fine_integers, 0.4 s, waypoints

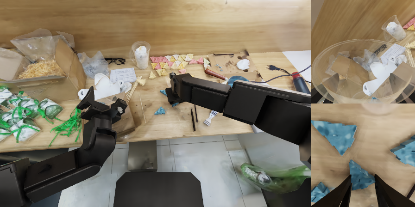R 571 -72 15, 8 1 -100, 21 -98 1, 38. L 483 203 203, 99 15 -4, 6 -64 -77, 85. Base. Camera 219 28 594, 51 0 -86, 0 -100 1
57067,-7209,1514,-31199,-3397,-1223,3759,48277,20283,20293,-17607,6704,-15725,8471,0,0,0

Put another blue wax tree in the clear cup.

54255,-2991,15471,-27089,-1877,-102,3132,48272,20282,20286,-17594,6718,-15719,7905,0,0,2
